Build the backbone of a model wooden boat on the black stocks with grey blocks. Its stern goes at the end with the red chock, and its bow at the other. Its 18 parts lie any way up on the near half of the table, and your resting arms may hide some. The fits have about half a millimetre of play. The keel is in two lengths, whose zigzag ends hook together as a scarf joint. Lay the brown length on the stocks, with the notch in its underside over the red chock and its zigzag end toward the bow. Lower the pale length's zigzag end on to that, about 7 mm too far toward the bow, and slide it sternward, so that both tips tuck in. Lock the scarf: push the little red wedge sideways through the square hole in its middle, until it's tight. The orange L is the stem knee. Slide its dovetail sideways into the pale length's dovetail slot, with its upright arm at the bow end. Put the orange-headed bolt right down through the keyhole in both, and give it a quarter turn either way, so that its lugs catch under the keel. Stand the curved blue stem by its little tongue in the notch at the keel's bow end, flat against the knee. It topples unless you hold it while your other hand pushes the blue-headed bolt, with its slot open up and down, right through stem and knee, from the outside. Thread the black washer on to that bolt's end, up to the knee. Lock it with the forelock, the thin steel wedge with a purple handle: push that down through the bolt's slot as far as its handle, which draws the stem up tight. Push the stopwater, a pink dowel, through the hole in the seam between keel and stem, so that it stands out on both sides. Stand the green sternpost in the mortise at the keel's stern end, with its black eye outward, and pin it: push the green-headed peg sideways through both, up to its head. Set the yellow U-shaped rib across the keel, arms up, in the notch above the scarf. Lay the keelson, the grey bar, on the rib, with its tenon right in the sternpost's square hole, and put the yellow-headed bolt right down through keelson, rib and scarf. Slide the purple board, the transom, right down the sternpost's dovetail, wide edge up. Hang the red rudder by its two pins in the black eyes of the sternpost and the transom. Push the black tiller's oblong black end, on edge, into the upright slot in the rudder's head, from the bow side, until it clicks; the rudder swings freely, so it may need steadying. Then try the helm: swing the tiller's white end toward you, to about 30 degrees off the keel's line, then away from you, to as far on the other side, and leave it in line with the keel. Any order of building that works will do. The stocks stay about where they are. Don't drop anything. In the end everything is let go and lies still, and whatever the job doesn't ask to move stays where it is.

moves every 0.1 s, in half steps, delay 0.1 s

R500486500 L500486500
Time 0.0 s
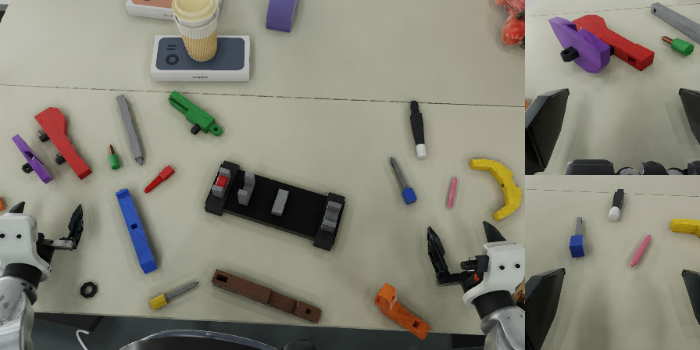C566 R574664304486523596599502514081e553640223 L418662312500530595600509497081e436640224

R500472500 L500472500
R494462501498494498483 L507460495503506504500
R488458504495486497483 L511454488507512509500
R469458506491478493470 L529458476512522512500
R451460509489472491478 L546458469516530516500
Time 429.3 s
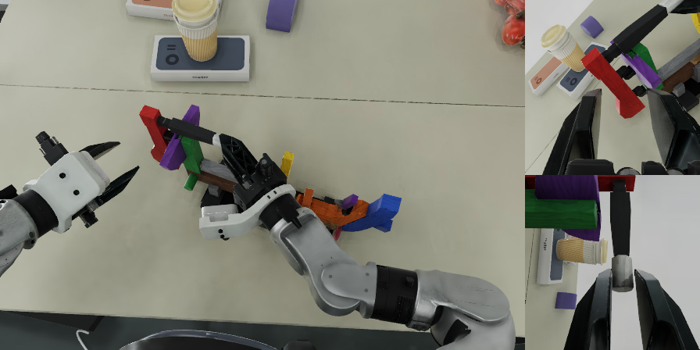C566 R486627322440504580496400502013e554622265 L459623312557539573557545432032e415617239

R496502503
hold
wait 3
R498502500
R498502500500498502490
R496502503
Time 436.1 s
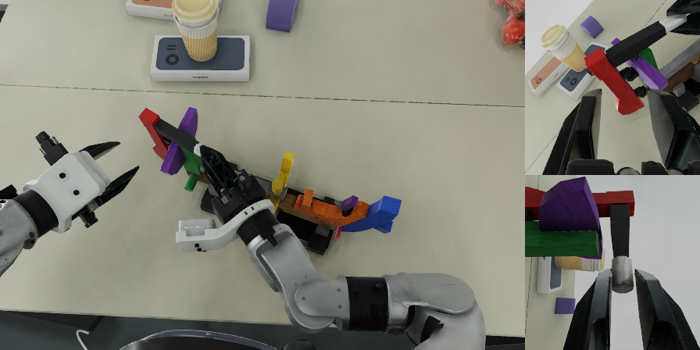C566 R480628318442501581497400499014e548626267 L459623312557539573557545432032e415617239

R480500485500490502500
R480498485500490502500
R484500486500492500500
R489500491
R493498493
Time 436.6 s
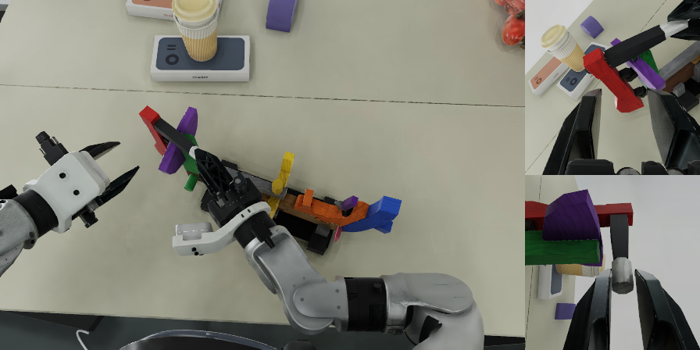C566 R479628316439500579498400499014e548626267 L459623312557539573557545432032e415617239

R495498497
hold
hold
hold
R499498496
R497500490
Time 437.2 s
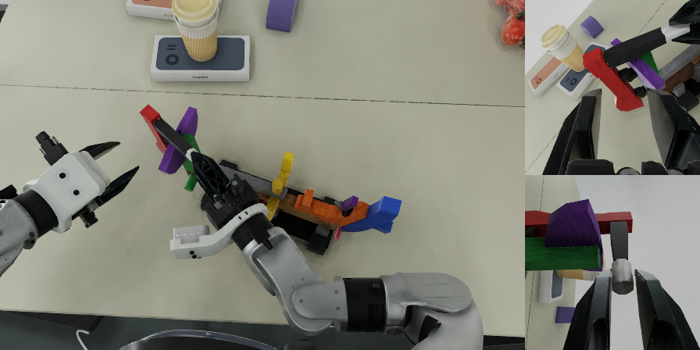C566 R478628315438501578498400499014e548626267 L459623312557539573557545432032e415617239

R496500488
R496500488
R497500492
R499500496
hold
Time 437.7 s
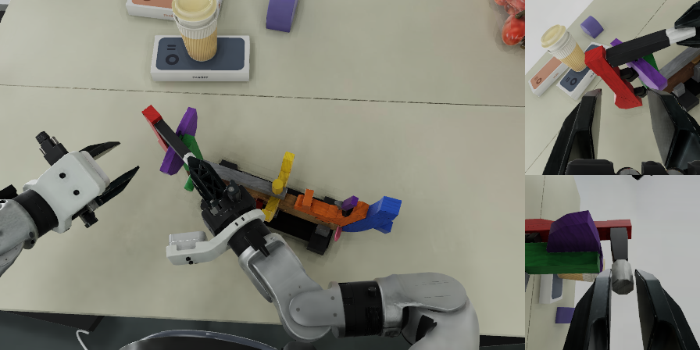C566 R477628314438501578497400499014e547626267 L459623312557539573557545432032e415617239

hold
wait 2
R507500509
R510500515
R515500524
R522500531
